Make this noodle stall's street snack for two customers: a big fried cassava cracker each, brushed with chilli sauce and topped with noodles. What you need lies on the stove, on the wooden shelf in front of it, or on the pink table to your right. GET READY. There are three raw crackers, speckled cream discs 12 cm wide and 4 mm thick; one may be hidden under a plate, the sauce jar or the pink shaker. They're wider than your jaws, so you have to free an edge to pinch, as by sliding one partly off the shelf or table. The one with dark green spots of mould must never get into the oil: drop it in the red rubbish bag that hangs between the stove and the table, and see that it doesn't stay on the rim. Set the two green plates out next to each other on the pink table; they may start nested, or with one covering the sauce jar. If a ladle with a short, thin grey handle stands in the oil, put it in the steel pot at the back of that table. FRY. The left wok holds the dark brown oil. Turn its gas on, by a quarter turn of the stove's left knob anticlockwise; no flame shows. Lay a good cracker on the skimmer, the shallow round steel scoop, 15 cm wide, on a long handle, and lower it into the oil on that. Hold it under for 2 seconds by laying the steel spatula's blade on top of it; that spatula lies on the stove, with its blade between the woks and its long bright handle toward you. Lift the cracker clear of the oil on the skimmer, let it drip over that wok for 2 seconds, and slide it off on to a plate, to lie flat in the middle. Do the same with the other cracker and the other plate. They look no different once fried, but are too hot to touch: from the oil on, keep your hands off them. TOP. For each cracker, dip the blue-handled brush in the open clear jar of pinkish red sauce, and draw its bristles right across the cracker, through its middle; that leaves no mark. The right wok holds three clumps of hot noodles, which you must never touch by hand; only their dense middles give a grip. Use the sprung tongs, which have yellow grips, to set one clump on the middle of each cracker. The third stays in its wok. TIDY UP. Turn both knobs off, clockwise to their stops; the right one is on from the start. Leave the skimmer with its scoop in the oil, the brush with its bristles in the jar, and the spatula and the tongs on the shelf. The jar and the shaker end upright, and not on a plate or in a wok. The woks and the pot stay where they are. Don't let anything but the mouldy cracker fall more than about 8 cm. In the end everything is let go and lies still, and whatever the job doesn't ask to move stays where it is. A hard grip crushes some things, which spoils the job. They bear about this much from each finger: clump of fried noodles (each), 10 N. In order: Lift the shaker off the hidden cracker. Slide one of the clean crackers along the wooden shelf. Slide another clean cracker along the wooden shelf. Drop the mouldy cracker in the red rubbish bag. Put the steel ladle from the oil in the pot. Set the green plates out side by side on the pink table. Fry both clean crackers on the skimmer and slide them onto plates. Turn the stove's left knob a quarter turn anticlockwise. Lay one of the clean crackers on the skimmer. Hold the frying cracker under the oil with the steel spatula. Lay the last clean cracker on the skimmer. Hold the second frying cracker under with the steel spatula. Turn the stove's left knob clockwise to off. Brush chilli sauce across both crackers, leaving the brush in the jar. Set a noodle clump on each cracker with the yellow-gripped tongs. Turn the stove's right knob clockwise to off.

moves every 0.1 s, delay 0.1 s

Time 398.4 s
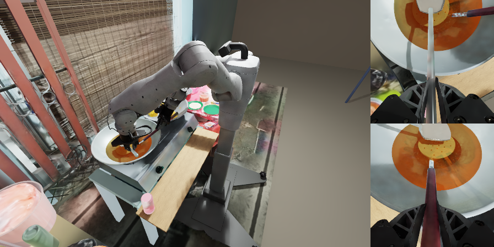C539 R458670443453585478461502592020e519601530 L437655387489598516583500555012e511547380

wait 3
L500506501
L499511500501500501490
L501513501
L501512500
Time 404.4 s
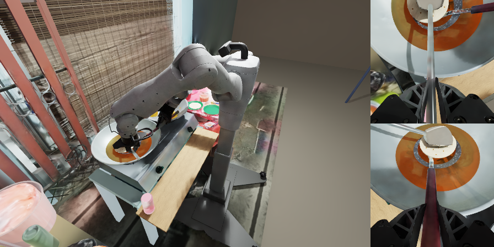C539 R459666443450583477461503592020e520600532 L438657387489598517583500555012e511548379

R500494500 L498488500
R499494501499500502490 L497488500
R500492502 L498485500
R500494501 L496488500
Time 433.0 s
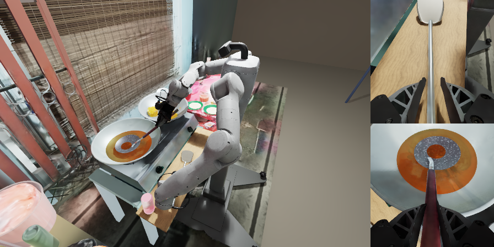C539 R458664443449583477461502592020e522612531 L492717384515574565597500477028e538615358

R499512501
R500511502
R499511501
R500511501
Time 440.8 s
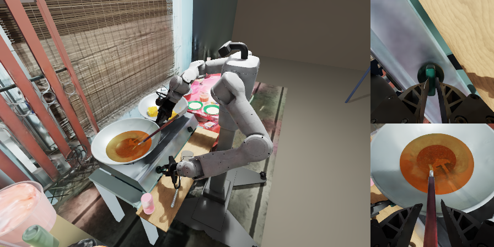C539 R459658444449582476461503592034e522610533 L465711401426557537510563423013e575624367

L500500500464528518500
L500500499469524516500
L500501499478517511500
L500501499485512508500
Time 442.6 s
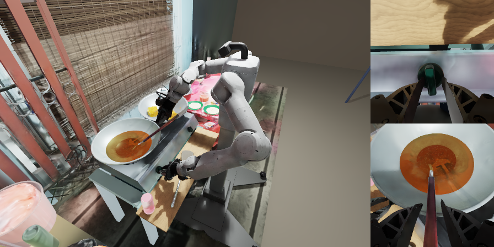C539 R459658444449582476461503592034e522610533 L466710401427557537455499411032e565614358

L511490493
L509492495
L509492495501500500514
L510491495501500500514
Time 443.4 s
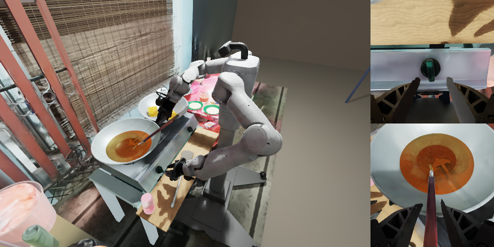C539 R459658444449582476461503592034e522610533 L474703397427557537455499411046e571605358

L506491496500500500510
L505487497500500500510
L505485497500500500506
L506486496
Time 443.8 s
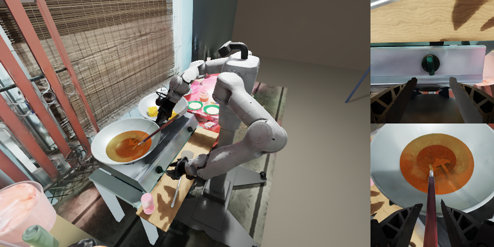C539 R459658444449582476461503592034e522610533 L476699395427557537454499411055e573601358

L504490497
L502496499
hold
hold
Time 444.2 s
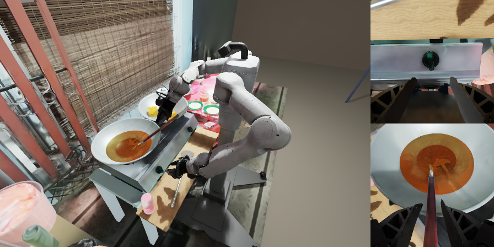C539 R459658444449582476461503592034e522610533 L478696395427558537454499411056e575597358

hold
R498501503500501501500e500500501
R494503513501502502500e502499508
R488506529501503503500e506498518
R482508543501505504500e510496529
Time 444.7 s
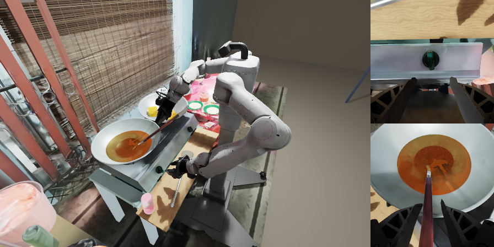C539 R458659447447581477462502593034e523609536 L477696395427558537454499411056e575597358

R480510556501506505500e514494536
R481510566502506506500e520493542
R483509576502506507500e526491546
R488507581502506507500e532489548
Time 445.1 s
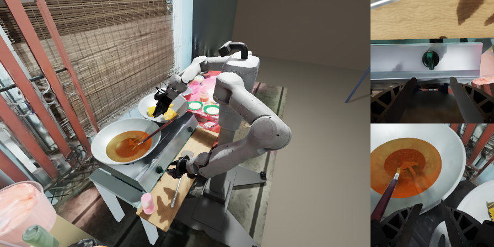C539 R449662470439577482470498595034e529607551 L477696395427558537454499411056e575597358

R494506586502506507500e539488549
R501504586502505507500e545487547
R509503586502504507500e551486544
R517501582502503506500e556485539
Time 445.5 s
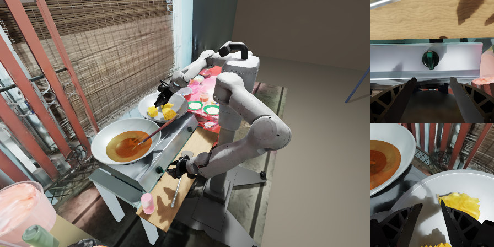C539 R447664504429570488477494597034e545602570 L477696395427558537454499411056e575597358

R524500576501502505500e559486533
R529499568501502505500e561487526
R534499560501501505500e561488519
R537498549500500504500e559490513
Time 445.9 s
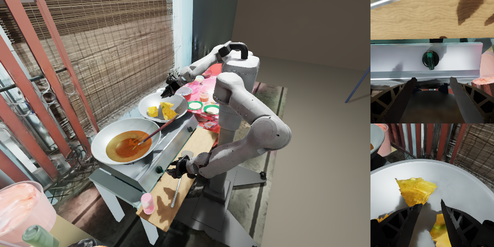C539 R456663534423564490480490597034e569597583 L477696395427558537454499411056e575597358

R537498541499500503500e555492507
R534497531499500503500e549494503
R531498524e542496499
R526498516499500502500e534497498
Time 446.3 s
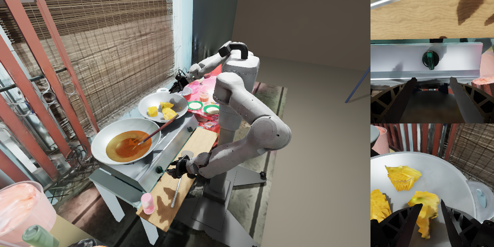C539 R469662549421560489480490597034e590594586 L477696395427558537454499411056e575597358

R519498511e525498497
R511500506e515499498
R504500503e506500499
hold
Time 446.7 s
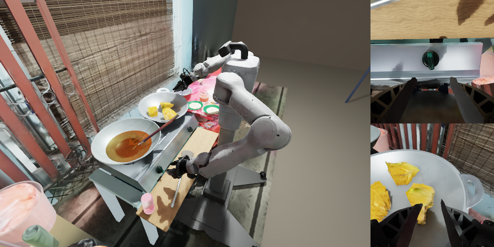C539 R476661553420558489480491597034e599593585 L477696395427558537454499411056e575597358

hold
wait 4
R504504509499501500500e505500499
R514516532497506500500e515500497
R531533564496512499500e528500494
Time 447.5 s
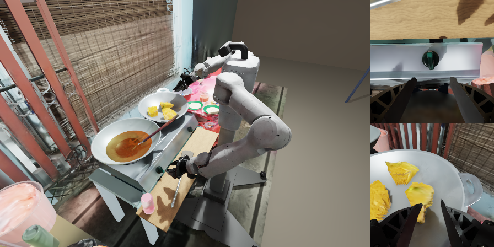C539 R477662556419558489481492598034e602593585 L477696395427558537454499411056e575597358

R555548590495516497500e540501489
R584558604495519496500e549501483
R616564604497521496500e554500476
R579540561499513497500e533500484
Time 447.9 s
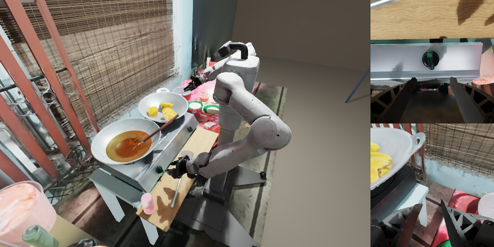C539 R502680591419559503503499600034e617593580 L477696395427558537454499411056e575597358

R594539548499512496500e534502479
R631541545499512497500e543501469
R607538533499511494500e531500477
R602530511499508495500e526500476
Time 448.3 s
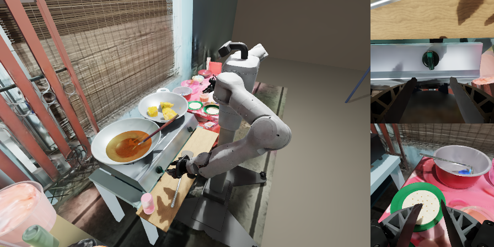C539 R545697613424563515520500598034e634593570 L477696395427558537454499411056e575597358

R622527496498506496500e531500468
R601527496498507493500e523500476
R576517486499504495500e516500480
R573512478498502496500e516500479
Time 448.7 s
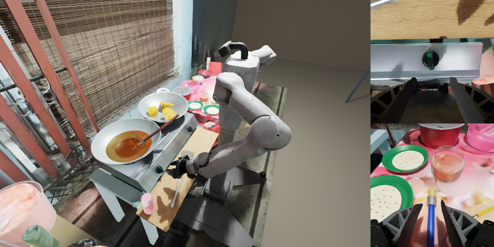C539 R583706612429567520527500596034e643593561 L477696395427558537454499411056e575597358

R569514480497504494500e514500481
R525504492e505500493
R504501498
hold
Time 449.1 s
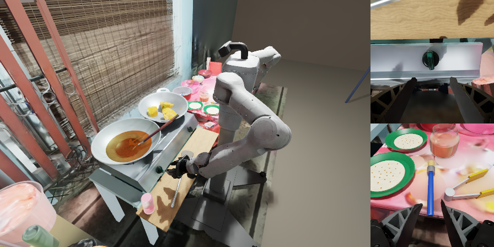C539 R603709607433571520530501595034e648593555 L477696395427558537454499411056e575597358

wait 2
R497506500500500501496
R495511501
R493513502
R493513502
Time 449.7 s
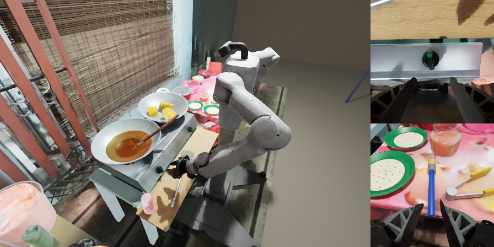C539 R602712607432571520530501595031e647596556 L477696395427558537454499411056e575597358

R494512502
R494512502
R493512502
R493513502
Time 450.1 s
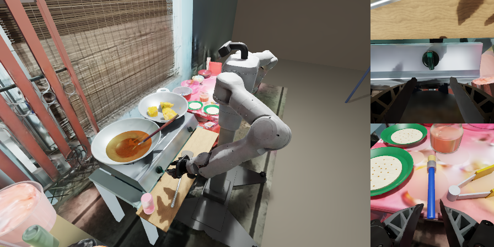C539 R600717608432571520530501595031e645601557 L477696395427558537454499411056e575597358

R493514503
R493514503
R493513502
R494512502
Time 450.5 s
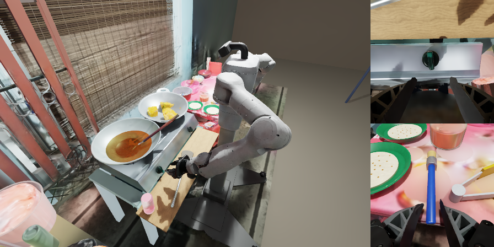C539 R597723608432571520530501596031e644606558 L477696395427558537454499411056e575597358

R495511502
R497507501
R498505500
R498506500
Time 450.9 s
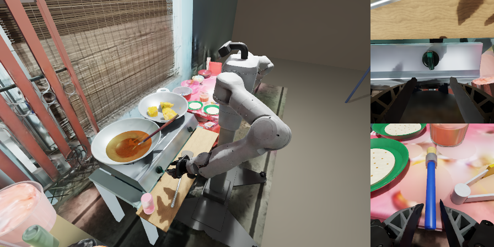C539 R595726609432571520530501596031e642610557 L477696395427558537454499411056e575597358

R498504500500500500470
R499502500500500500470
R500501500500500500484
R501501500500500500487
